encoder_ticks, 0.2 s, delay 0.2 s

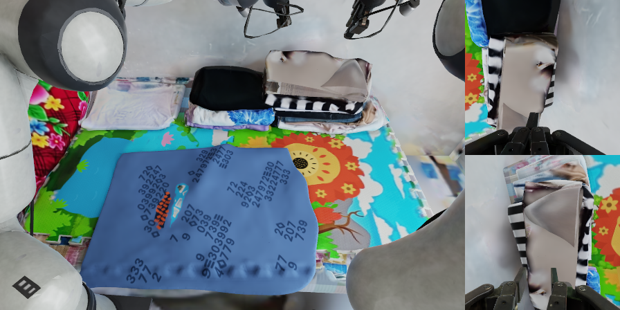R joints -7 10 5 -99 8 133 90, 723 -313 390, 40 9 -91, -91 14 -39, 33. L joints -23 25 -10 -84 3 147 -122, 711 -129 410, 52 -35 -78, 85 9 52, 0. Camera -141 -28 772, 68 4 -74, 6 -100 1
1970,2167,2104,918,2144,3565,3076,33,1785,2328,1937,1090,2079,3722,664,0

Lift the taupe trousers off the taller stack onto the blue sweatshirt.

2010,2337,2103,1123,2084,3500,3144,48,1785,2328,1937,1090,2079,3722,664,0
